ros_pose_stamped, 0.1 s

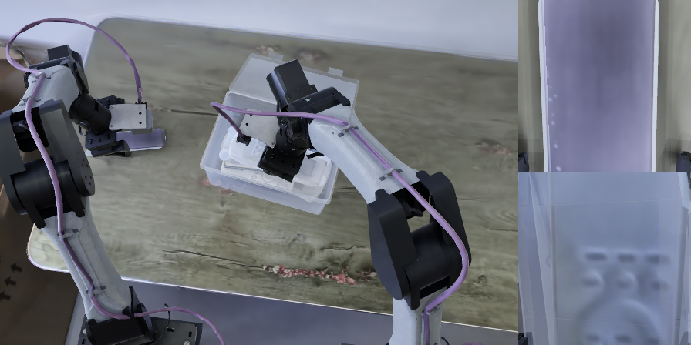R 355 33 84, 7 29 -95, 97 -23 0, 60. L 381 346 16, 6 -30 -95, -97 -23 2, 60. Camera -13 15 949, 36 5 -93, 13 -99 0
right_pose: {position: {x: 0.3551, y: 0.0326, z: 0.0842}, orientation: {x: -0.775, y: -0.614, z: -0.119, w: 0.092}}
right_gripper: {position: 0.0605}
left_pose: {position: {x: 0.3806, y: 0.3459, z: 0.0155}, orientation: {x: 0.776, y: -0.612, z: 0.117, w: 0.103}}
left_gripper: {position: 0.0602}

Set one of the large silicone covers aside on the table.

right_gripper: {position: 0.0442}
left_pose: {position: {x: 0.3816, y: 0.3467, z: 0.0252}, orientation: {x: 0.773, y: -0.615, z: 0.118, w: 0.101}}
left_gripper: {position: 0.0606}
